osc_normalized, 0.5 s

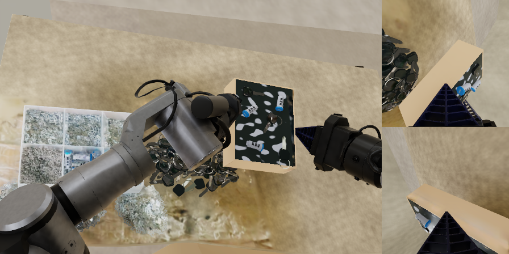R 491 -349 106, 64 22 -74, -76 4 -65, 0. L 510 -184 101, 45 -60 -66, 57 -38 73, 0. Camera 125 212 870, 40 -34 -85, -7 -94 34

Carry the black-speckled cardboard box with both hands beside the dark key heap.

[-0.293, -0.238, -0.016, -0.004, 0.006, -0.017, 1.00, -0.282, -0.226, -0.006, -0.012, -0.009, -0.125, 1.00]
